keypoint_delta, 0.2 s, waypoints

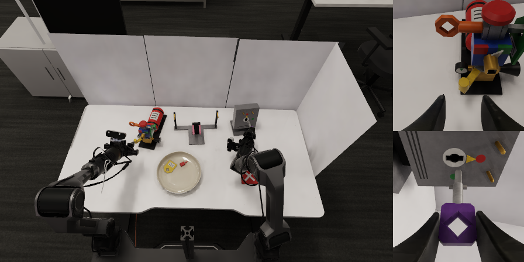R 271 913 604, 39 18 90, -3 -98 21, 32. L -293 890 525, 16 64 76, 98 0 -21, 31. Camera 1028, 1 83 55, 100 -1 0

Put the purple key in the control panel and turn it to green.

R499500503500492501501513497 L500500500504500499496500501
